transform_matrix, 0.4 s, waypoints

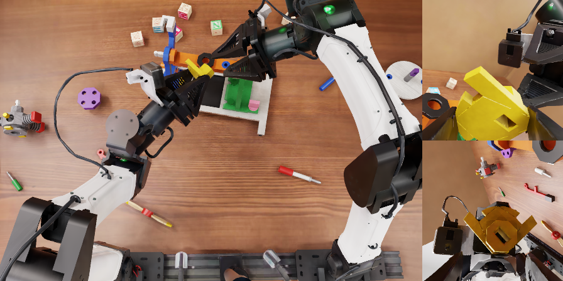R 384 12 275, -8 89 -44, -28 -45 -85, 48. L 371 65 245, 71 -70 9, -62 -56 55, 52. Camera 37 35 886, 30 0 -95, -1 -100 -1
right matrix: 0.957 -0.278 -0.078 0.384 -0.057 -0.446 0.893 0.012 -0.283 -0.851 -0.443 0.275; gripper: 0.048
left matrix: 0.330 -0.619 0.713 0.371 0.445 -0.564 -0.696 0.065 0.833 0.547 0.089 0.245; gripper: 0.052

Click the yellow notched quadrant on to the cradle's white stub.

right matrix: 0.942 -0.327 -0.069 0.381 -0.088 -0.443 0.892 0.039 -0.323 -0.835 -0.446 0.253
left matrix: 0.329 -0.618 0.714 0.371 0.446 -0.564 -0.694 0.065 0.832 0.547 0.090 0.245; gripper: 0.037
